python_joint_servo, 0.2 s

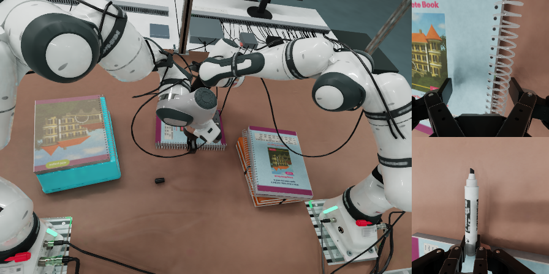R joints 45 51 -5 -83 31 143 23, 556 5 23, 1 33 -95, -8 -94 -33, 16. L joints -32 33 -24 -118 53 149 -9, 351 26 25, 26 -2 -96, -96 0 -26, 79. Camera -251 201 865, 58 -23 -78, -14 -97 18
right.servo_j([0.783, 0.888, -0.094, -1.452, 0.536, 2.501, 0.393])
right.gripper.move(0.016)
left.servo_j([-0.565, 0.574, -0.410, -2.063, 0.923, 2.595, -0.153])
left.gripper.move(0.079)

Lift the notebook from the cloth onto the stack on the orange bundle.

right.servo_j([0.799, 0.839, -0.083, -1.531, 0.544, 2.499, 0.395])
right.gripper.move(0.000)
left.servo_j([-0.505, 0.483, -0.377, -2.152, 0.974, 2.807, -0.213])
left.gripper.move(0.078)
